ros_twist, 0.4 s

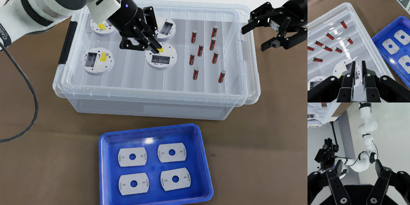R 497 -187 378, -53 83 -16, -84 -51 17, 70. L 502 50 324, -11 -60 -79, -88 43 -21, 14. Camera 1 13 910, 50 4 -87, 7 -100 -1

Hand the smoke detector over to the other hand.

right_twist: {linear: {x: 0.000, y: 0.000, z: 0.000}, angular: {x: 0.01, y: 0.00, z: 0.00}}
right_gripper: {position: 0.070}
left_twist: {linear: {x: 0.029, y: -0.001, z: -0.065}, angular: {x: 0.25, y: 0.25, z: 0.52}}
left_gripper: {position: 0.031}
